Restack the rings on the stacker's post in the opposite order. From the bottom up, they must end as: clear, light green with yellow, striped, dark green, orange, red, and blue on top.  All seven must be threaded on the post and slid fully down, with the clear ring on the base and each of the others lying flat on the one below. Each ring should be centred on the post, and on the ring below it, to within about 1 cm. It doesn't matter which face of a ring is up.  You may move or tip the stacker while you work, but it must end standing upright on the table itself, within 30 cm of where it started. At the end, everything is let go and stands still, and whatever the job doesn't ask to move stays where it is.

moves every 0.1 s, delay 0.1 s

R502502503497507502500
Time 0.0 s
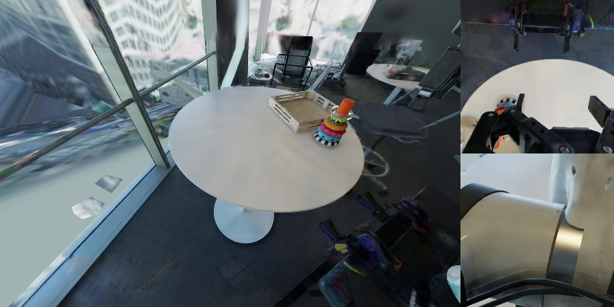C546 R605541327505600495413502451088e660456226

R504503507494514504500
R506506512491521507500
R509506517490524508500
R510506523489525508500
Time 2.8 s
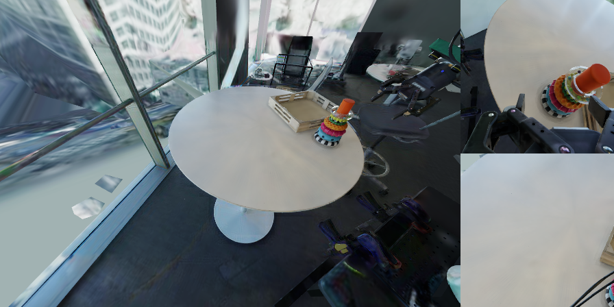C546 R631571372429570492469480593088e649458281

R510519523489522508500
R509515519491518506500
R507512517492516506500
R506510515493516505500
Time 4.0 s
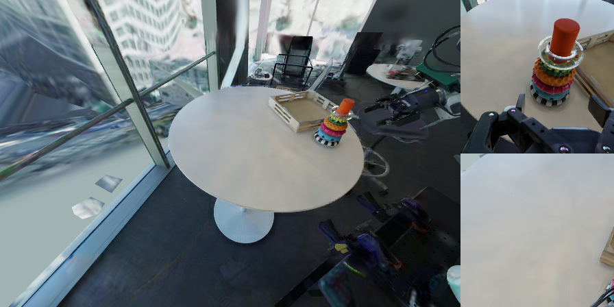C546 R634583380420558513514498599088e650463292

R503499503498505501500
R503499503499504500500
R503498503499504500500
R503498503499503500500
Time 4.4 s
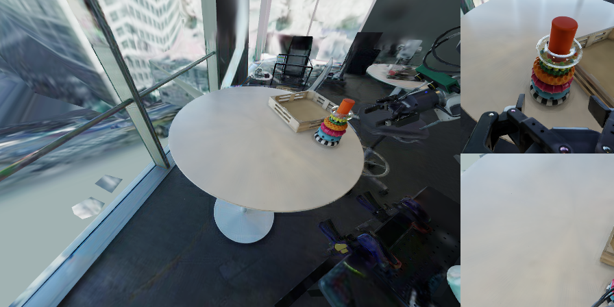C546 R635584380420558514516499599088e650463292

R502498502499503501500
R502498502499503501500
R502498502499503501500
R502498502499503501500
R502498502499503501500
R502498502
R501498501
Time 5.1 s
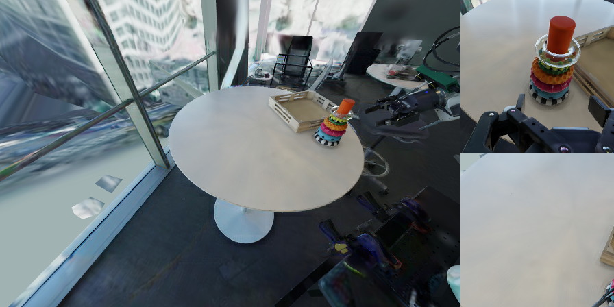C546 R635584381420558515518500598088e650463292

hold
hold
hold
hold
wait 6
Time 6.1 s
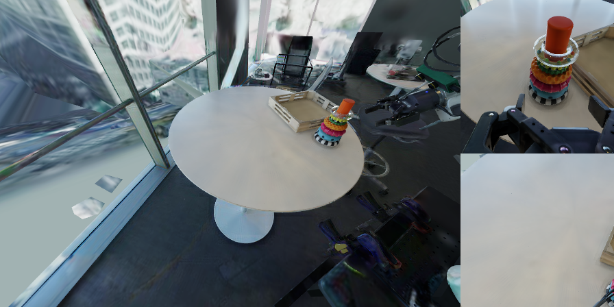C546 R635584381419557515519501598088e650463292

hold
R492511501500504500500
R484524502500507500500
R484524500500506500500
R481532499500506499500
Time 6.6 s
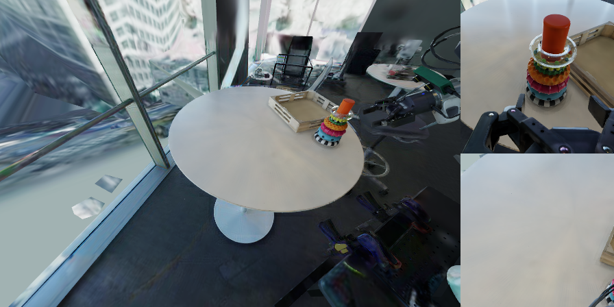C546 R633586382420557519524501597088e650463292

R480537501501506499500
R482537502501505498500
R481538502501504498500
R483535504501504498500
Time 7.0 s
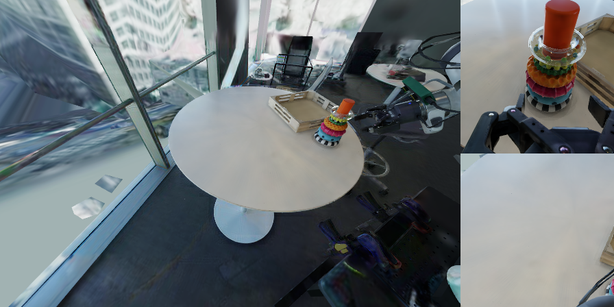C546 R627593382422556526533502595088e648464294

R485532505502504498500
R487528504502503498500
R492522503502501498500
R493518504502501498500
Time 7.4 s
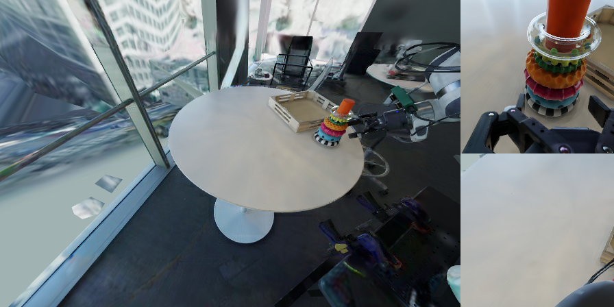C546 R622600382423556530538503592088e645466297

R493514506502501497500
R492513506502501497500
R490513506502501497500
R490513505502501498500
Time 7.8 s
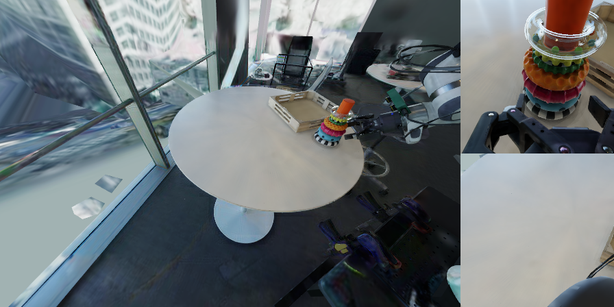C546 R620602383425557533542502591088e644467298

R491514505
R493513504502500498500
R496512503502499497500
R498511503502499497500
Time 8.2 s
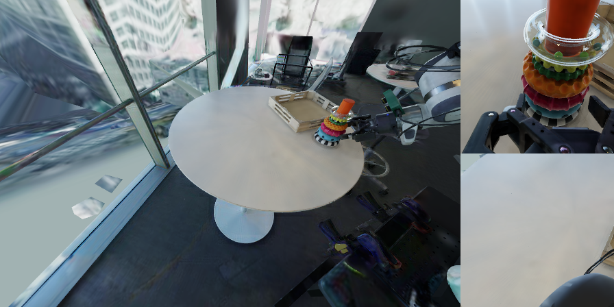C546 R618603384425556535544503590088e643467298

R499510502502498497500
R499509502502498498500
R499509502502498498500
R499509502502498498500
R499509502502498498500
R499509502502498498500
R499509502502497498500
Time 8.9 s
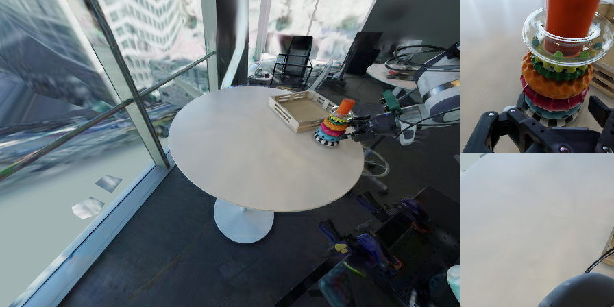C546 R618603385426557536545502589088e643467298

R499509501501498498500
R500507502
R501504504
R502503505
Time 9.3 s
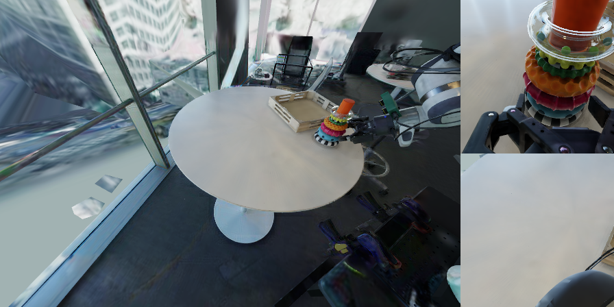C546 R617605384426557535544502590088e642468299

R502502505
R502502505
R502502505
R502502505
R502502505
R502502505
R501503504
R501502502
R500502501
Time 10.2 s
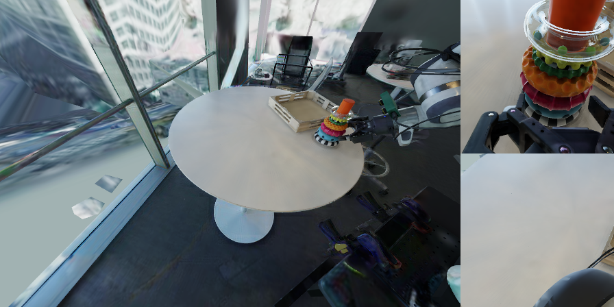C546 R617605385426557535544501590088e642468300

hold
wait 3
R500502500500499500500
R499504500
R497506500
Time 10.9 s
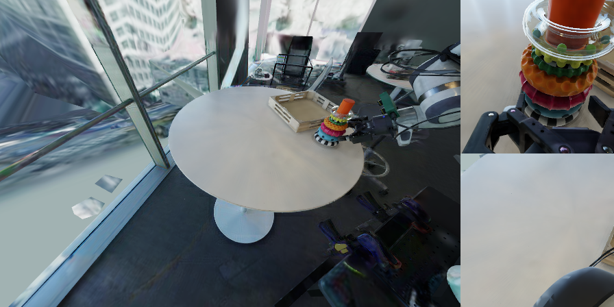C546 R617606385426558535543500590088e642469300

R496508500500498500500
R496508501
R496508501500497501500
R496506501
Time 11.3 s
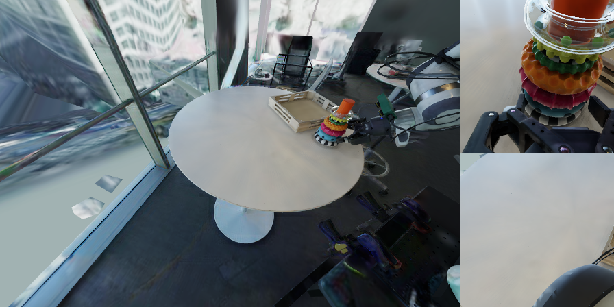C546 R617608385426558534542500591088e641470301

R496503501
R496500500
R496498499
R496497499
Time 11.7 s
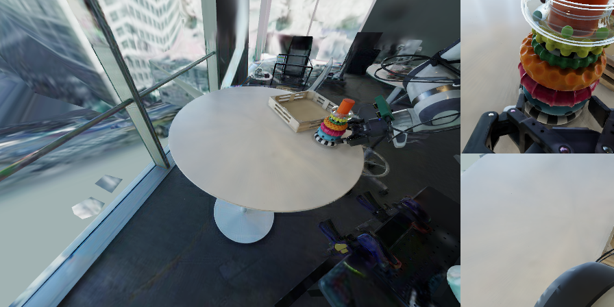C546 R617610385427559534542500591088e641471303

R496497499
R496497499
R496497499
R496497499
R497498499
R499499499
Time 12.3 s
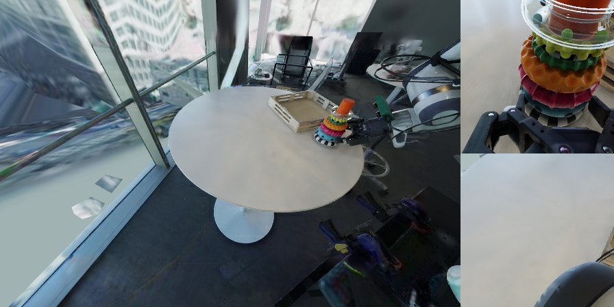C546 R616609386426558533541500591088e641471303

hold
hold
hold
hold
hold
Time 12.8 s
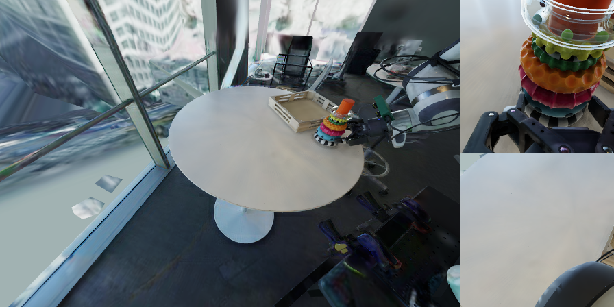C546 R616609386425558533541500591088e641472303

hold
hold
hold
hold
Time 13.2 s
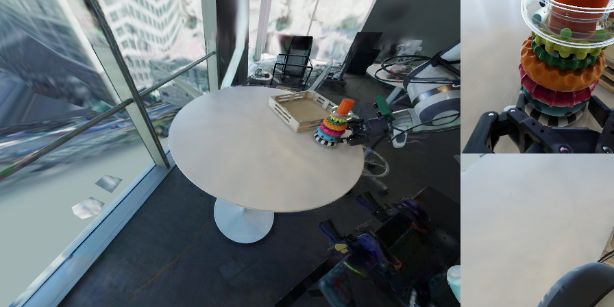C546 R616609385425557533540501591088e641472303

hold
R499500500500500499466
R500500500500501499466
R500500499500501499468
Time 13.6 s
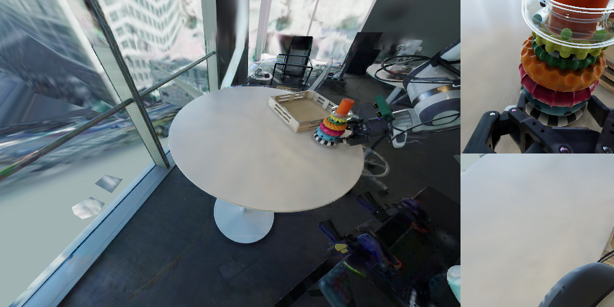C546 R616609385425557533540501592081e641472303

R500500499500501499479
R500500499500501499481
R500500499500501499482
R499500499500501499482
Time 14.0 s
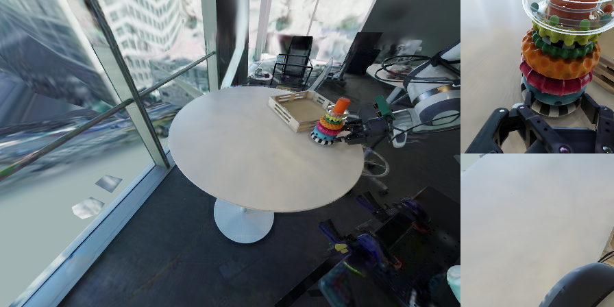C546 R616609385425557533540500591072e641472303

hold
hold
hold
hold
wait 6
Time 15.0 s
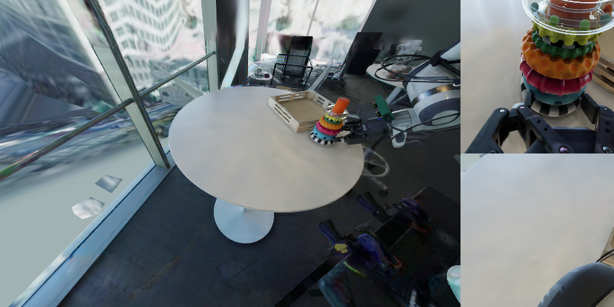C546 R616609386425557533541500591072e641471303

hold
hold
hold
hold
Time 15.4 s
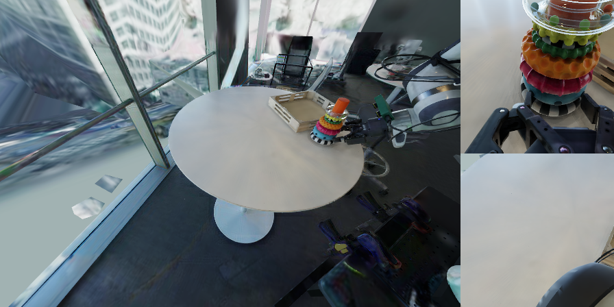C546 R616609385426558534541500591072e641471303

hold
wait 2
R498497502500491500517
R496493504500484500517
R493490508500477501517
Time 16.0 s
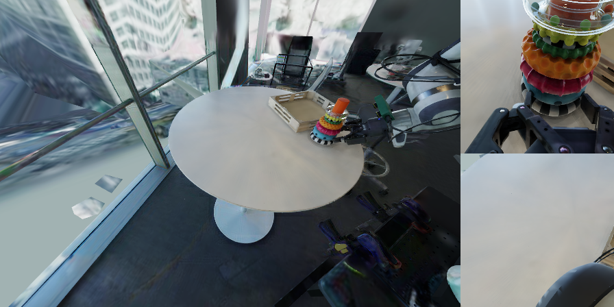C546 R615609385425558531538499592076e641471303

R492487514499474502508
R496492514498482503500
R500499512497489503500
R502504507496495503500
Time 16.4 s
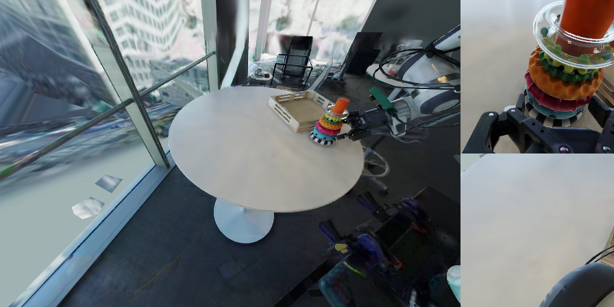C546 R613604387421559517518496598088e641472304

R503505504496497503500
R503504504496498503500
R503502505496498503500
R503501505496498503500
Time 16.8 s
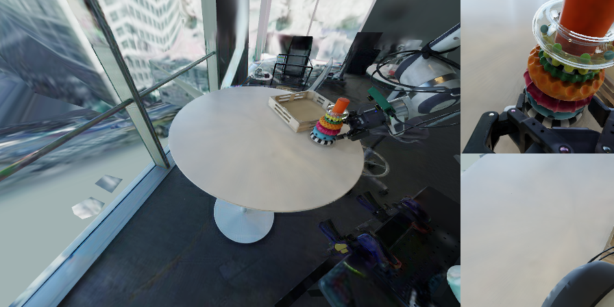C546 R613605387421559515516496599088e641473305

R503501505496498503500
R503501505496498503500
R503501504496498503500
R503501504496498503500
R503501505497499503500
R502501504497499503500
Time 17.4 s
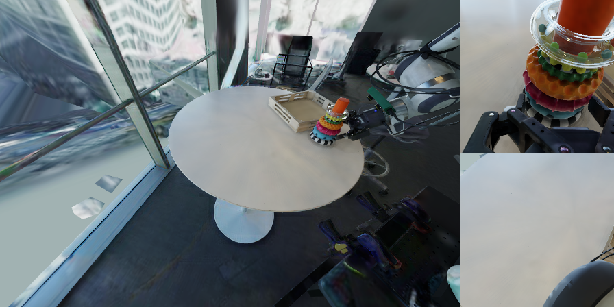C546 R613606387421559514516497599088e641474305

R502500503497499503500
R502499503497499503500
R502499503497499503500
R502499503498499503500
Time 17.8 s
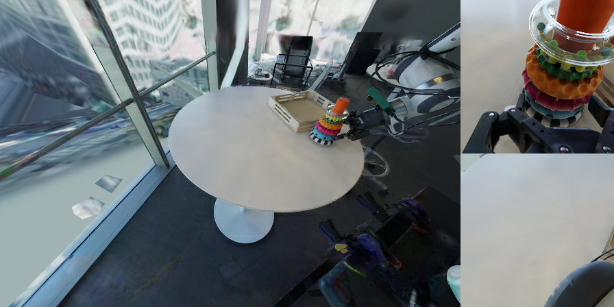C546 R613606387420559514515498599088e641474306

R502499503498499502500
R502500503498499502500
R502500503498499502500
R502500503498499502500
R502500503498499502500
R501502503498499502500
R500504503498499502500
R499507502
R498508501
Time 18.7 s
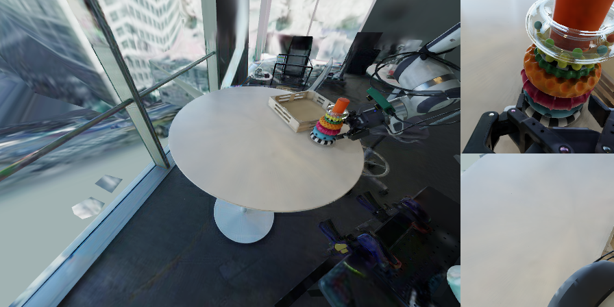C546 R613606388420558513515499599088e641475307

R497508501
R496508502
R496505502
R495503503
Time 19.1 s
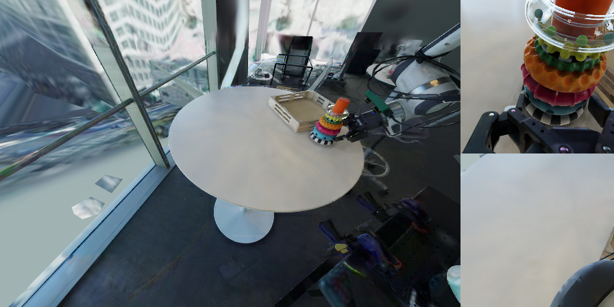C546 R613609387420559512515500599088e641476308

R495501503
R495500503
R495499502
R495499502
R496499502
R496500502
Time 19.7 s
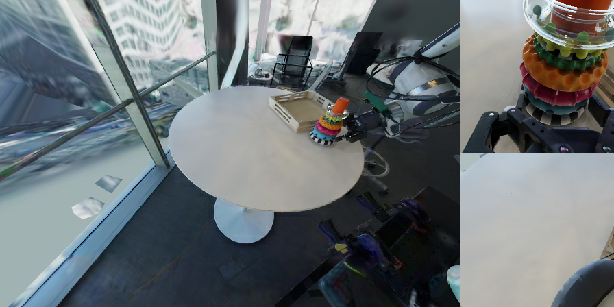C546 R613609387420559511514500599088e641477309

R497500502
R497500501
R498500501
R498500501
R498500501
R498500501
R498500501
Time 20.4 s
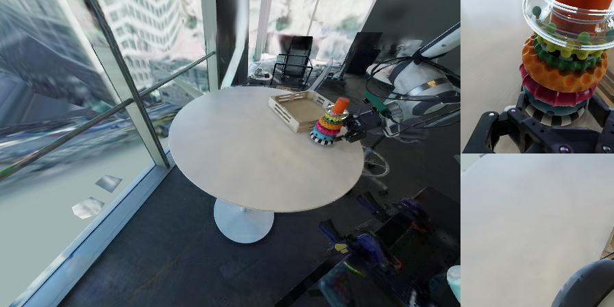C546 R612609388420558511514500599088e641477309

hold
hold
hold
hold
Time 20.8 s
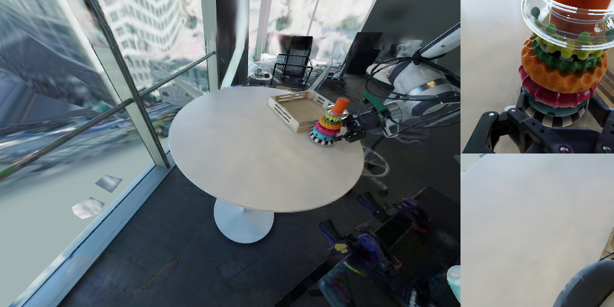C546 R612609388419558512514500599088e641477309

hold
R501496500500498500500
R502492500500496500500
R503489500500495500500
R505488499500494499500
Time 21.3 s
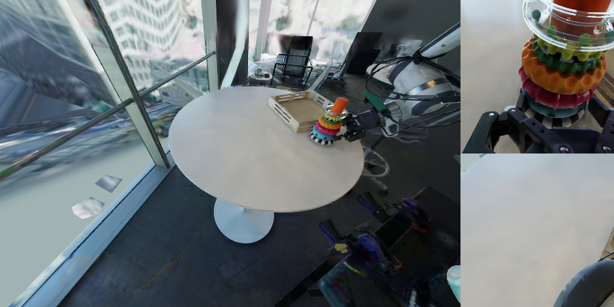C546 R611608388418557511513500599088e641477309

R506491498500495499500
R506493497499497499500
R505495496
R505497496
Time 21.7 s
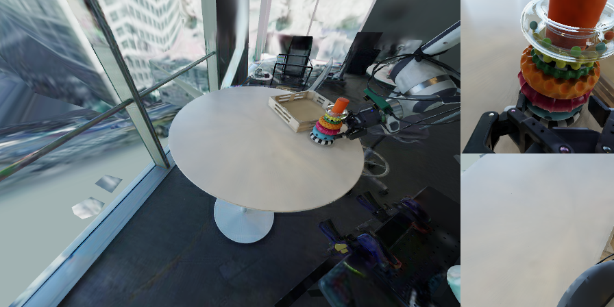C546 R612606389418556509510499599088e642477309

R504497495
R504497495
R504497495
R504497495499498498500
R504497495499498498500
R504497497
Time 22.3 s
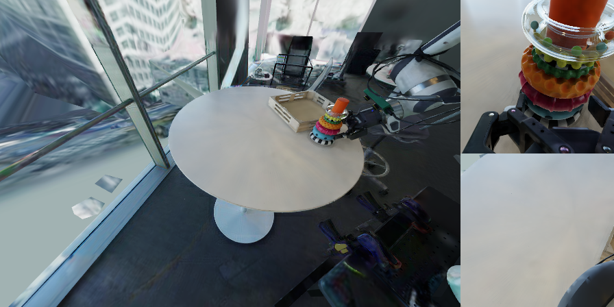C546 R612606389418556508510499600088e642477309

R504497497
R504497497
R504497497
R504497497
R504497497
R503496498
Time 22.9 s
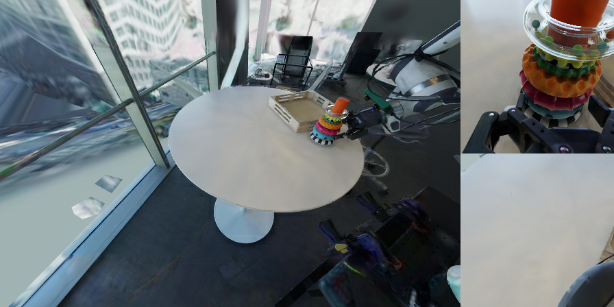C546 R612607388418557508509499600088e642477309

R501496498
R500496498
R499497498
R499497498
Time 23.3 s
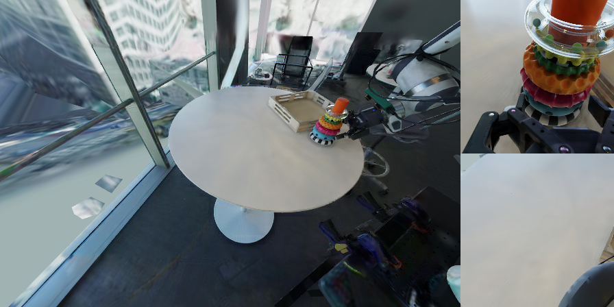C546 R613606388418557507508499600088e642477309

R499497498
R499497498
R499498498
R499498498
R499500498
R499500498
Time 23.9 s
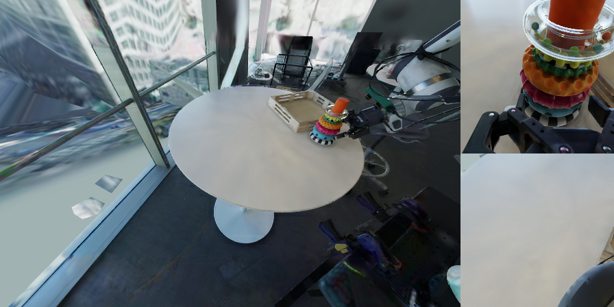C546 R613605388418557507509500600088e642477309

R499501498
R499501498
R499501498
R499501499499497500500
R499501500499494499500
R499501501500495499500
R499502504
